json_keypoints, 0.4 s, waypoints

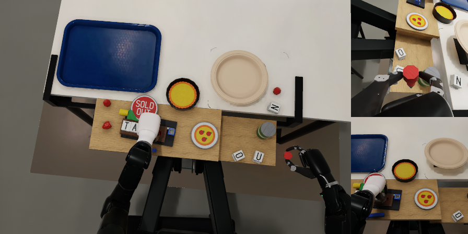R 371 -328 119, 18 71 -68, 96 2 27, 26, tips 0 102 182, 1 142 180, -8 100 123, -30 101 120, -51 110 120. L 435 145 37, 4 -27 -96, 100 -2 5, 13, tips 12 111 183, 11 142 183, 14 106 127, 37 110 123, 59 116 121. Camera 226 54 1233, 22 2 -98, 9 -100 0
{"right": {"points": [349.7, -413.2, 200.5, 348.8, -328.5, 112.5, 392.9, -327.8, 124.6], "thumb": [-0.2, 102.1, 181.5], "index": [0.9, 142.0, 180.0], "middle": [-7.9, 100.3, 123.4], "ring": [-29.8, 100.9, 120.1], "little": [-51.3, 110.0, 120.0]}, "left": {"points": [429.9, 177.4, 152.4, 451.0, 145.0, 37.6, 418.4, 145.6, 36.1], "thumb": [11.8, 111.5, 182.7], "index": [11.2, 142.3, 183.0], "middle": [14.4, 105.7, 127.1], "ring": [36.8, 110.2, 123.1], "little": [58.9, 116.0, 120.7]}}

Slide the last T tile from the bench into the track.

{"right": {"points": [349.6, -413.2, 200.7, 356.5, -328.3, 114.9, 384.8, -327.8, 122.6], "thumb": [-0.2, 101.2, 181.8], "index": [1.0, 141.6, 180.0], "ring": [-29.7, 100.9, 120.0]}, "left": {"points": [430.9, 180.4, 152.6, 452.3, 149.9, 37.3, 418.8, 149.9, 35.9], "ring": [36.8, 110.2, 123.0]}}
